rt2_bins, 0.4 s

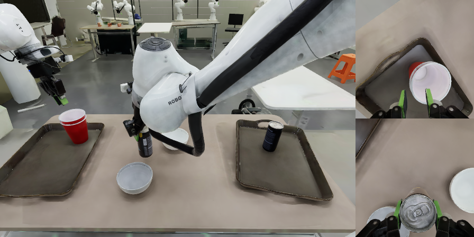R 433 62 135, 28 20 -94, 57 -82 0, 52. L 591 414 178, -5 -28 -96, -50 -82 26, 32. Camera -107 -62 551, 84 1 -54, 1 -100 0

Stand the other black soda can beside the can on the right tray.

0 128 128 130 128 128 128 217 128 128 130 128 128 128 160
